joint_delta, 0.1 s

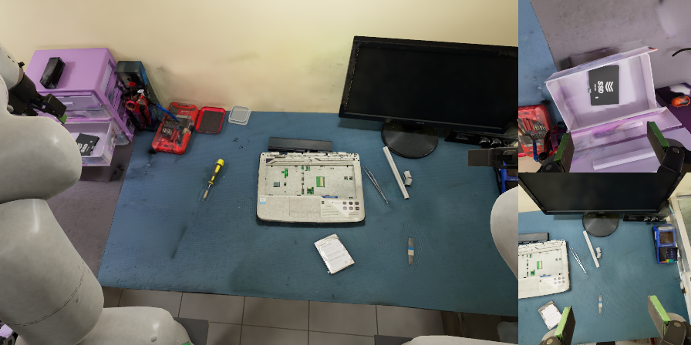R joints -2 -64 -7 -160 -4 126 -6, 349 -361 412, 50 -1 -87, 3 -100 2, 88. L joints 7 19 31 -104 -13 122 -130, 531 670 242, 6 0 -100, 10 100 0, 88. Camera -3 -5 983, 47 10 -88, 9 -99 -7

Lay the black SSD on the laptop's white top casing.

L516537483474464558561500
